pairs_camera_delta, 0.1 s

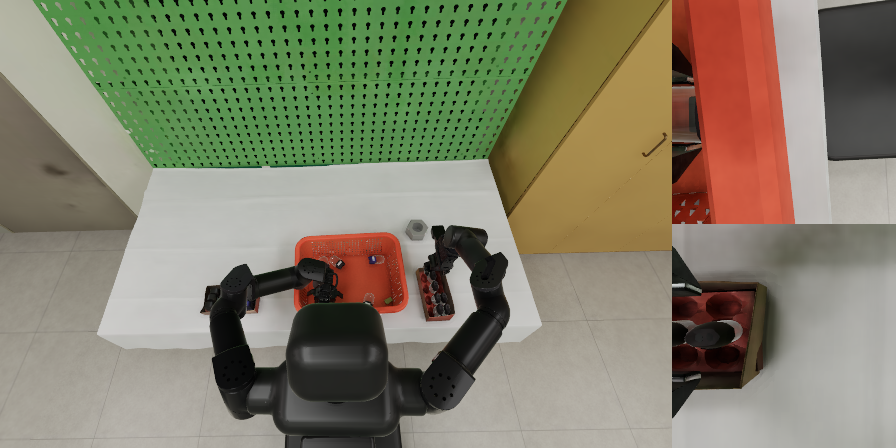R 403 197 1398, 5 52 85, 100 -5 -3, 54. L -46 319 1417, -5 52 85, -100 -7 -1, 40. Camera 1403, -2 -53 -85

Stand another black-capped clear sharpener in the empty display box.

R: position x=-4 y=-27 z=-40 rotation rx=+0.7 ry=-0.5 rz=+0.3 grip=+1 | L: position x=+3 y=-17 z=-29 rotation rx=-0.6 ry=+0.2 rz=-0.8 grip=-40
